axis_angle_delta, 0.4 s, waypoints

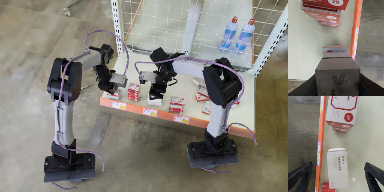R 290 -80 95, 9 35 -93, 96 -27 -1, 82. L 342 112 61, -8 -24 -97, -96 26 2, 38. Camera -377 32 1050, 56 -6 -83, -10 -99 0

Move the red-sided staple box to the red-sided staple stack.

right position: -0.1 0.5 0.0; rotation: -0.76 0.65 0.01 1.3; gripper: 8.3
left position: 0.1 0.9 4.0; rotation: -0.45 -0.89 -0.02 0.9; gripper: 0.0
